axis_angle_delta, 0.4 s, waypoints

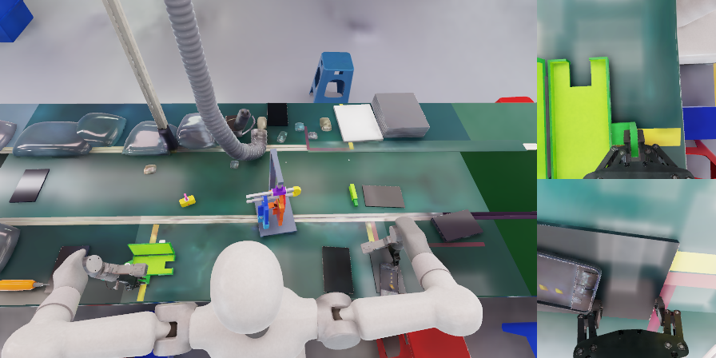R 292 -592 20, -1 -18 -98, 99 12 -3, 67. L 208 467 39, 1 -42 -91, -100 -1 -1, 8. Camera -97 -16 1244, 55 -3 -84, -4 -100 2

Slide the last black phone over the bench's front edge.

right position: -0.1 0.0 0.5; rotation: -0.44 0.68 -0.59 0.6
left position: 0.0 0.0 0.0; rotation: -0.06 -0.71 -0.70 0.7; gripper: 0.0
